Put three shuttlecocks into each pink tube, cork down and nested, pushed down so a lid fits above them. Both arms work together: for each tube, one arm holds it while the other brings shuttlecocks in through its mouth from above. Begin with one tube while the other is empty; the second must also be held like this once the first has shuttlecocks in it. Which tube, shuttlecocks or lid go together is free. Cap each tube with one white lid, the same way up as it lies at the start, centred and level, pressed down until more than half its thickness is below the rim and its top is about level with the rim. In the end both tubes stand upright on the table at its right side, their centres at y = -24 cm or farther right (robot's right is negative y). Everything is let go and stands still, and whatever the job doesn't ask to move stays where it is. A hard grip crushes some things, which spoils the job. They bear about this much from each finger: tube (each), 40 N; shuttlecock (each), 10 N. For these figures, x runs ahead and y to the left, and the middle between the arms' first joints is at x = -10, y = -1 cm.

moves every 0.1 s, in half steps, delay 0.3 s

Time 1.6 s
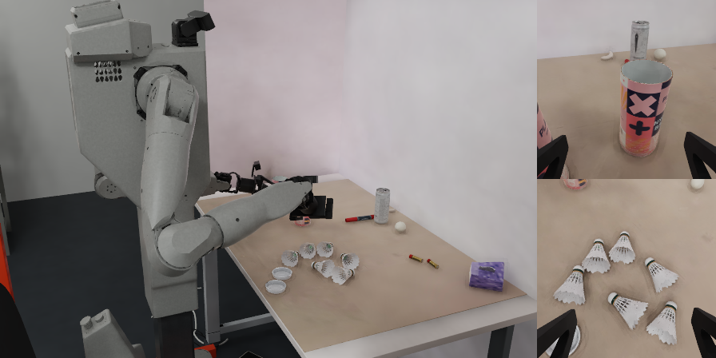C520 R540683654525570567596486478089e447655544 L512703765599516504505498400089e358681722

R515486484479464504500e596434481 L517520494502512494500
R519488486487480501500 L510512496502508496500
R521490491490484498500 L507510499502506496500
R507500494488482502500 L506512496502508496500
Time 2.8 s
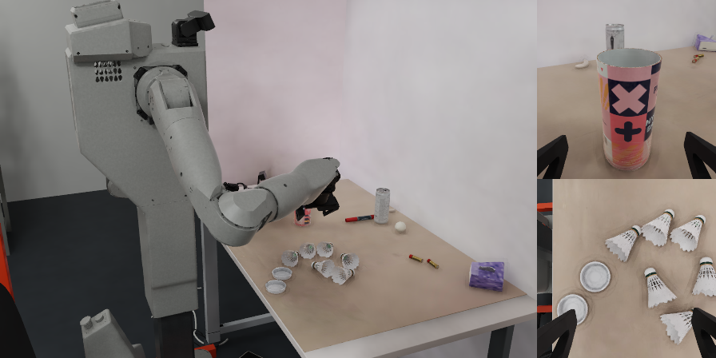C520 R535681652481587546593502536089e480636539 L519712763599508489489499401089e366683729

R502506496
R502506496 L497500497
R503504497 L497500497
R503502499
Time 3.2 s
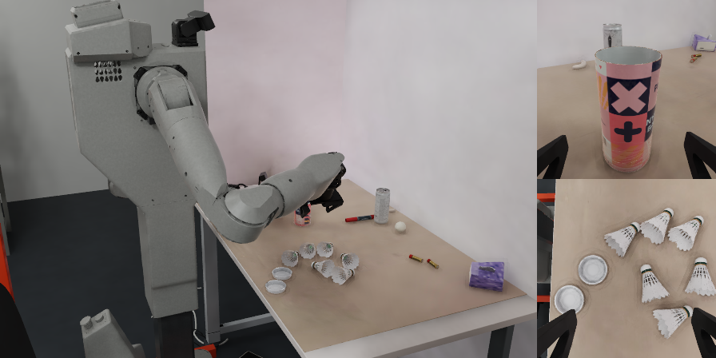C520 R538679652481587545592500538089e483635541 L519712763599507488488499401089e367683730

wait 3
R498504499498492495487 L517502496
R495508502499482491487 L535504493
R489510506501470487494 L557502493
R490508509500466485500 L569498494
R490508509499464482500 L572498493
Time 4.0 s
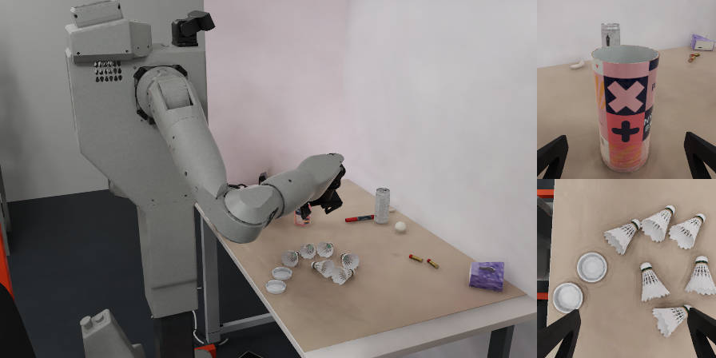C520 R537681652482588543590498543075e484635541 L521714762599508487487500401089e370684730

R489508511501462481500 L569500494
R485506511501462481500 L552500495
R483508510500462483500 L539498499
R485506511500462483500 L519498501500500500488
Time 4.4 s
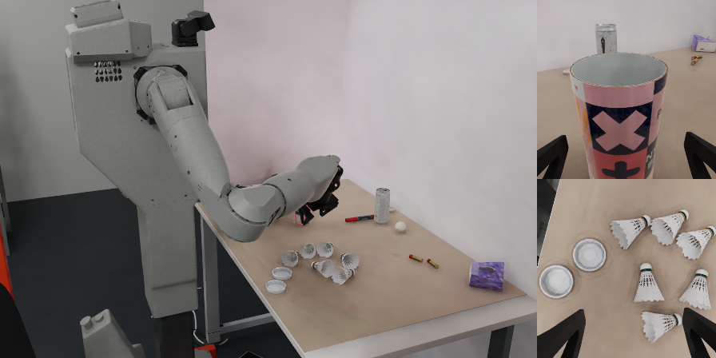C520 R536685652482591538576488564075e485635541 L534714759599507486486500401089e379686731

R487506512500464483500 L508502501500500500488
R484506513501464481500 L502502501500500500478
R483508515503462482500 L502502501500498500484
R481508514502462484500 L502500501500498500492
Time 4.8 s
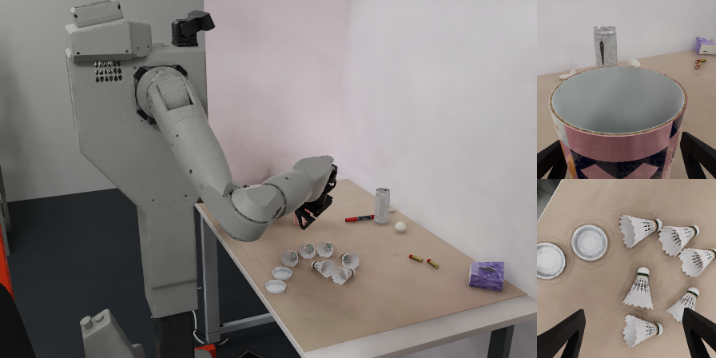C520 R534688653485593534555480581075e486635542 L539713759599506486486500401077e385686731

R484508513500462483500 L502500501500500500494
R485508516501462481500 L502488496501502498494
R485508516501462481500 L501476492501502498494
R483508515500462483500 L504474484505506498504
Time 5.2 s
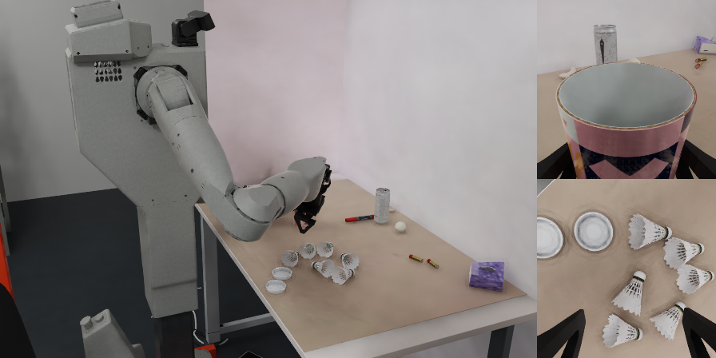C520 R531691654488595530529475592075e486635542 L539714759599507486486500401068e385686731

R483508515502462484500 L503476476508510497500
R482508517502462484500 L505490467509514495500
R481508514502462484500 L505494465511516494500
R481508516502462484500 L508494458514518493500
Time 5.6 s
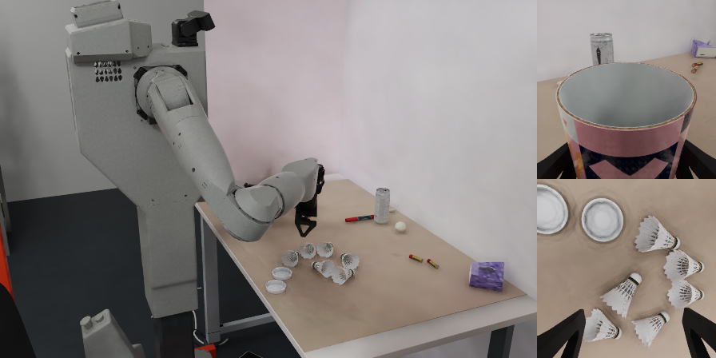C520 R529694655493596527500473596075e486636542 L539710756598506483483502402068e385686732

R481508516500464483500 L509496456514520493500
R481510516500464483500 L509498456514520493500
R478510517502462484500 L509498456514520493500
R479512515502462484500 L509498456514520493500
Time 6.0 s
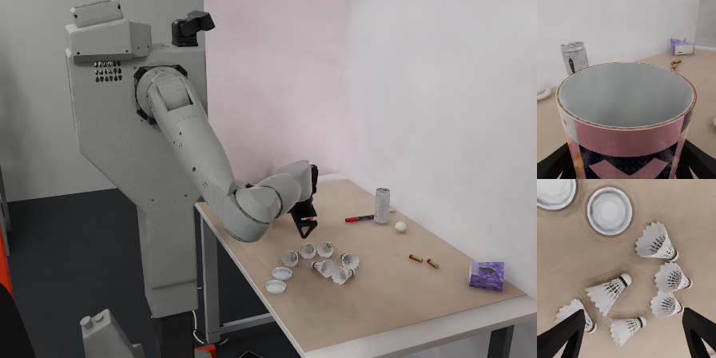C520 R527696656499597525472476593075e485636542 L541709746596503471470512405068e386686734

R479512513502462484500e510486496 L509498456514520493500
R477512514500462485500e517478496 L511498457515520491500
R486504514500462483500 L510496459515520491500
R505496509501464477500 L511498457514520493500
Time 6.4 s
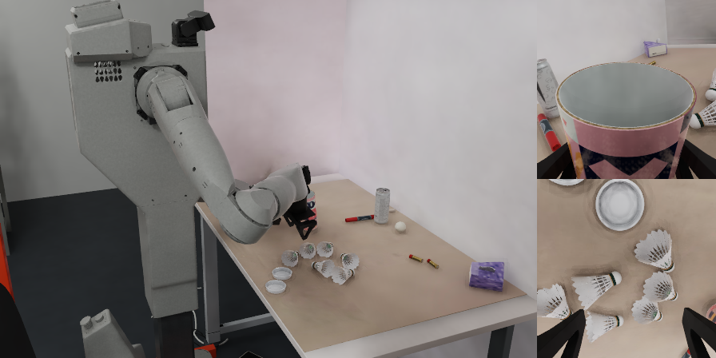C520 R523700659503596527446479581075e485636542 L542710736590502457458522412068e389686737

R490504509501464481500 L511498457514518493500
R478510511500464485500e523470496 L511496457515520491500
R481510510500464485500e531464498 L509496456514520493500
R497506512500462478500e533464498 L510496461514518493500
